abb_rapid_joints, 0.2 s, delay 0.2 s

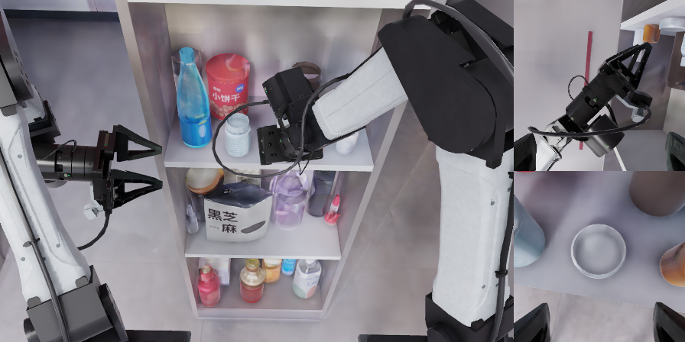R joints 31 114 56 4 13 16, 403 -24 -300, 60 10 -79, 17 -99 0, 68. L joints 28 131 69 -86 67 -37, 289 200 -235, 15 -97 -21, 98 17 -11, 84. Camera -156 36 283, 65 -1 -76, 1 -100 2
T_ROB_R: MoveAbsJ [30.6,113.8,55.6,4.3,12.7,16.4], vmax, fine, tool0;
T_ROB_R: g_MoveTo 67.6;
T_ROB_L: MoveAbsJ [28.4,131.1,69.3,-85.5,66.9,-37.3], vmax, fine, tool0;
T_ROB_L: g_MoveTo 84.3;

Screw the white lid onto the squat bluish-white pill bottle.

T_ROB_R: MoveAbsJ [30.6,114.4,56.6,4.7,13.2,16.0], vmax, fine, tool0;
T_ROB_R: g_MoveTo 66.4;
T_ROB_L: MoveAbsJ [27.8,131.2,69.4,-85.6,69.5,-39.0], vmax, fine, tool0;
T_ROB_L: g_MoveTo 83.1;
